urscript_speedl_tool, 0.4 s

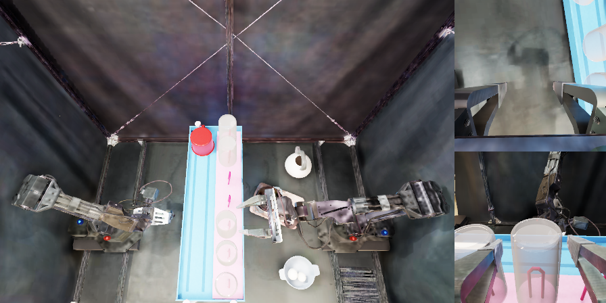R 30 799 164, -99 5 -9, -9 -1 100, 62. L -279 1130 253, 28 89 36, 96 -23 -18, 62. Camera 1213, -1 90 43, 100 1 0

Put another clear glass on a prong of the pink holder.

speedl(in_tool([-0.087, 0.091, -0.131, -0.25, 0.00, 0.01]), a=5) # right
rq_move(0) # right
speedl(in_tool([0.000, 0.000, 0.000, 0.00, 0.00, 0.00]), a=5) # left
rq_move(2) # left
